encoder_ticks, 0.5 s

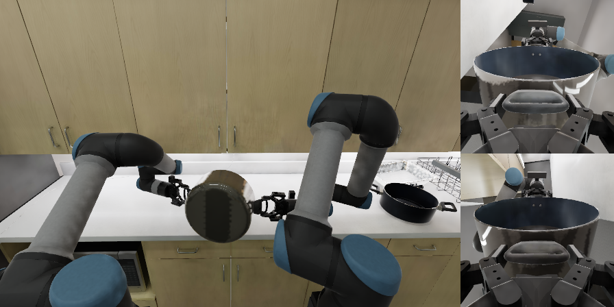R joints -213 -42 112 -67 -27 -86, 474 -176 175, 11 99 2, -11 3 -99, 75. L joints -183 -22 59 -34 -154 86, 588 176 178, -48 -87 2, 11 -4 99, 74. Camera -300 39 800, 91 -8 -41, -8 -100 0
-377,1569,3322,1285,1744,1069,75,-29,1800,2719,1660,300,3027,74

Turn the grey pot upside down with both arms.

-392,1617,3339,1335,1788,1205,35,-38,1901,2563,1805,326,2866,34
